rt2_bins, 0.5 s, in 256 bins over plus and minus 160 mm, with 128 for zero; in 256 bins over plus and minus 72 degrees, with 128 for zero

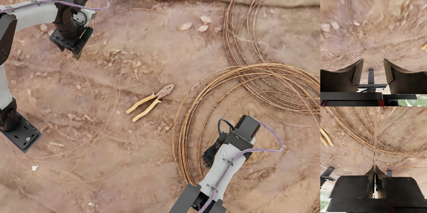R 302 -246 359, 3 15 -99, -14 -98 -15, 0. L 305 343 316, 5 -4 -100, 16 -99 5, 60. Camera 68 -258 1570, 22 19 -96, 65 -76 0

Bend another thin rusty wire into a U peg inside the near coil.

0 167 38 120 128 128 129 255 148 167 97 131 125 134 78
